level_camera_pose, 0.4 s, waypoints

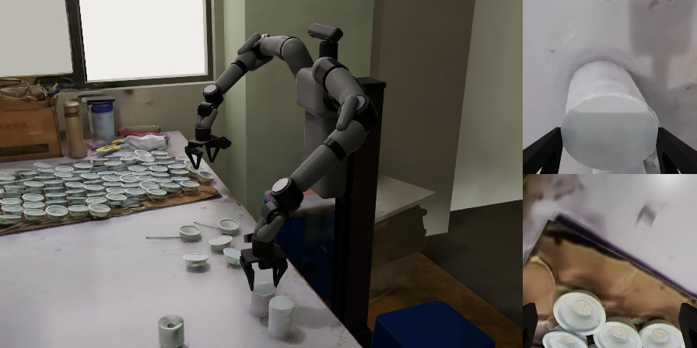R -208 695 2023, 0 100 0, -53 0 -85, 90. L 5 774 1306, 0 100 0, 95 0 30, 60. Camera 849, 0 34 94, 100 0 0
R448674756500600500447500415090 L501693577500600500595500530060

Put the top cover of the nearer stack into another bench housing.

L491689614496600502599503513059
